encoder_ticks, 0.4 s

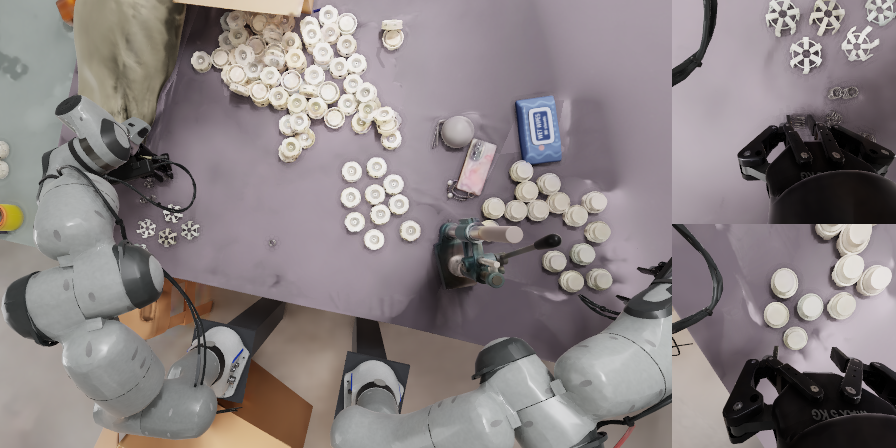R joints -31 59 -40 -62 40 105 47, 462 -846 121, 4 9 -99, 90 -43 0, 87. L joints 6 47 28 -93 -21 114 16, 509 545 19, -31 -16 -94, -45 89 0, 33. Camera 469 -99 1025, 0 6 -100, 19 -98 -6
1695,2717,1596,1341,2501,3247,2582,87,2118,2586,2364,988,1810,3340,2232,33

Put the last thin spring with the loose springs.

1695,2717,1596,1341,2501,3247,2582,88,2078,2442,2372,883,1859,3350,2309,32
